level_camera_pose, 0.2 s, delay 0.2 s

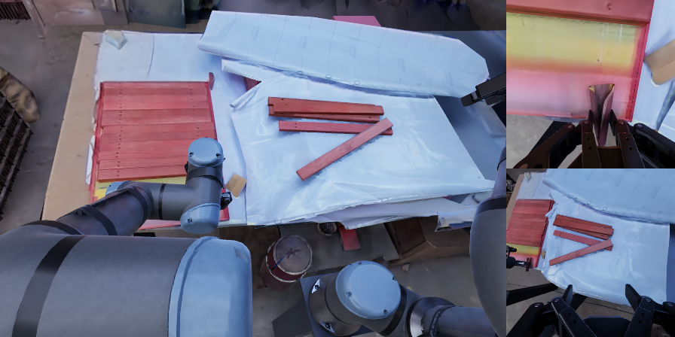R 543 431 492, -29 92 26, 92 19 33, 88. L -44 839 376, 0 100 -1, 96 0 28, 29. Camera 870, 9 83 54, 99 -11 0
R636608373471592526592519533088 L489710344500600499596500528029

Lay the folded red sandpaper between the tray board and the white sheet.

L489701344500600500596500528000
